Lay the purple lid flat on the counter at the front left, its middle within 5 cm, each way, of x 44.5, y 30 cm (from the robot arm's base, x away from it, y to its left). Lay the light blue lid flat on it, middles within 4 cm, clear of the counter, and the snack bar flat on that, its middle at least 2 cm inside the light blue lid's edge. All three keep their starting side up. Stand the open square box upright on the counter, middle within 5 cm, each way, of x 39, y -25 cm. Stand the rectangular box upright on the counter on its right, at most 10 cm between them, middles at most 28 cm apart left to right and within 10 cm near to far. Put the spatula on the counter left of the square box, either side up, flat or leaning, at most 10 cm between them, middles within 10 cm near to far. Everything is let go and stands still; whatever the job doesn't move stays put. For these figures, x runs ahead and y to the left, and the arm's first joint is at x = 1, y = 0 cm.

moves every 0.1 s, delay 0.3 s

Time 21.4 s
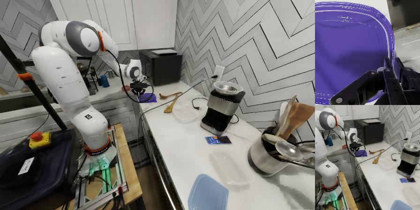C535 R458624459495600501401495490011e424501361

R504502497499500497514
R503502497499500498513
R502501497499500499514
R500501498500500500505
R500501498
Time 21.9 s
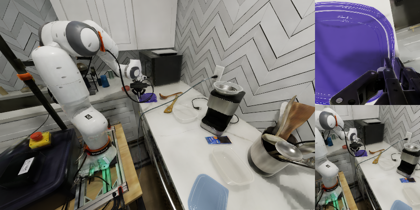C535 R459624459497600501401497490021e424501361

R500501498
R500501498
R500501498
R500501498
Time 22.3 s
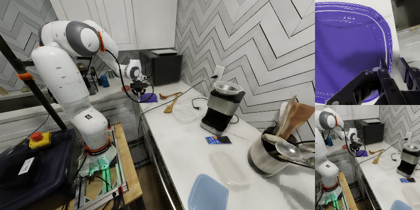C535 R459624459498600501401498490024e423501360

R500501498
R500501498
R500501498
R500501498
R500501498
R500501498
hold
R499494499
R499487499500499500500
R507475491500497498510
R515463484500496497510
R531455469500495496507
R545452455500494496500
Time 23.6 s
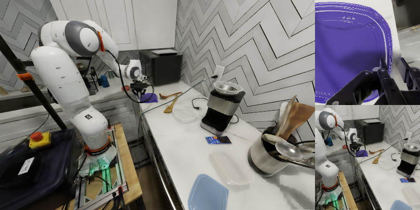C535 R460623458498600501400498491026e423500359

R555456444500494495500
R559461438500493495500
R559466437500493495500
R558469437500493495500
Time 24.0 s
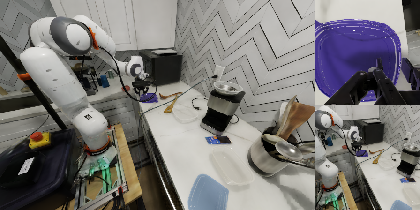C535 R474613447502600502401502488034e419499350

R558472438500492495500
R559473438500492494500
R560476439500492494500
R561478440500493494500
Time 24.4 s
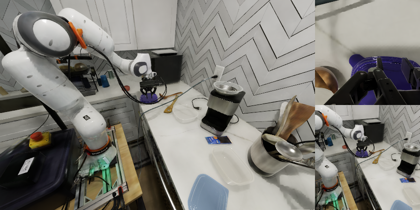C535 R492608428506600504402506483034e415498342

R562480441500493494500
R564483443500492493500
R564486445500493493500
R564487447500493494500
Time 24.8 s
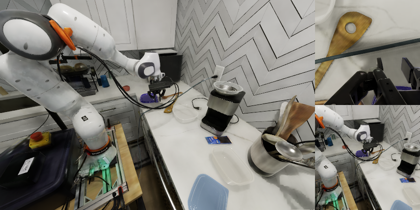C535 R508605411508600504402509480034e414498337

R558492456500494494500
R555495464500494495500
R544499478499494495500
R534501489499494496500
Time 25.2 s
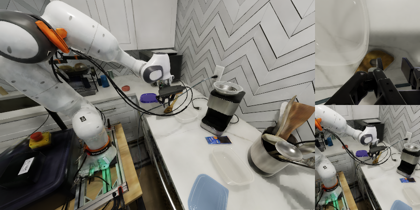C535 R525605392513599506404514476034e416498336

R525498498499495496500
R520494502499496497500
R517491503499497498500
R515489503499498498500
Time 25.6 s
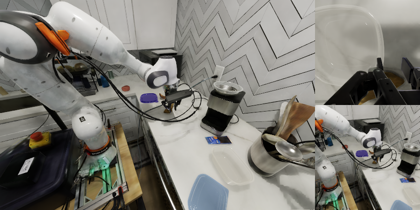C535 R530607386515599507405516473034e419498336

R515488503
R515488503
R514490503
R509494502
